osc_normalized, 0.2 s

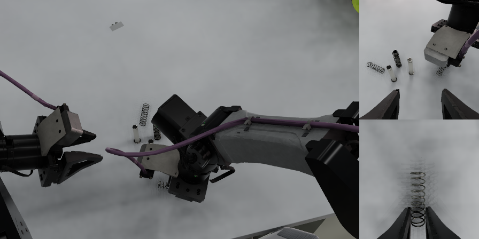R 340 22 19, 11 23 -97, 89 -45 -1, 14. L 398 167 138, 9 -89 -44, -100 -10 1, 40. Camera 10 106 815, 51 -13 -85, -24 -97 0

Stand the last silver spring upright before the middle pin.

[-0.007, 0.012, 0.118, 0.115, -0.051, 0.122, 1.00, 0.000, 0.000, 0.000, 0.000, 0.000, 0.000, 0.10]
